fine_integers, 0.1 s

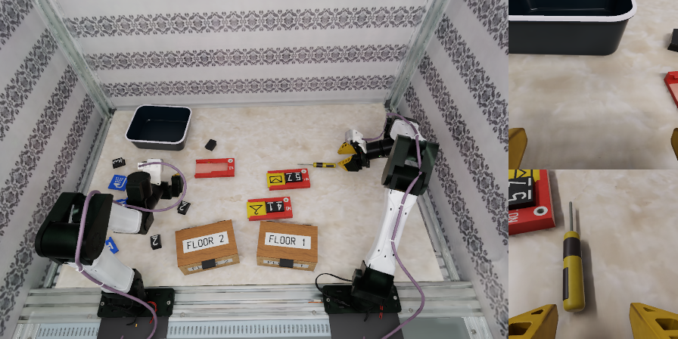R 449 -321 36, 14 84 -53, 99 -16 0, 44. L 380 281 57, 90 -4 -44, -5 -100 -1, 93. Camera -167 -41 893, 56 2 -83, -1 -100 -3
44948,-32132,3581,-17595,-14923,-9727,4397,38010,28072,5664,26522,-794,16470,9300

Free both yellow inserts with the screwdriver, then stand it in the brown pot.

44131,-29825,2320,-16949,-15445,-9443,4406,38017,28070,5679,26518,-793,16477,9300
